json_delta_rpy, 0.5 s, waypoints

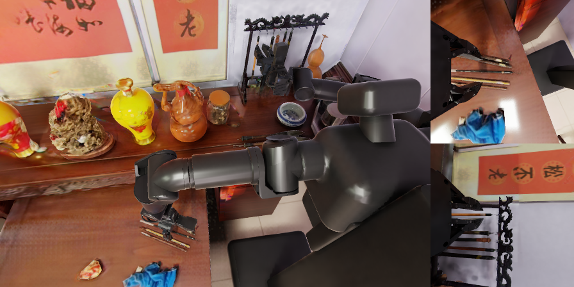R 656 107 572, 100 9 0, 9 -100 0, 22. L 54 583 48, 1 0 -100, -92 40 -1, 67. Camera -285 424 1173, 58 -7 -81, -12 -99 0

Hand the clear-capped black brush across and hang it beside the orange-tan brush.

{"right": {"position": {"x": 0.0, "y": 0.2, "z": 0.0}, "rotation": {"roll": 0.0, "pitch": 0.0, "yaw": -0.1}, "grip": 0.23}, "left": {"position": {"x": -1.6, "y": -0.1, "z": -31.7}, "rotation": {"roll": 0.0, "pitch": 0.5, "yaw": -0.4}, "grip": 0.20}}
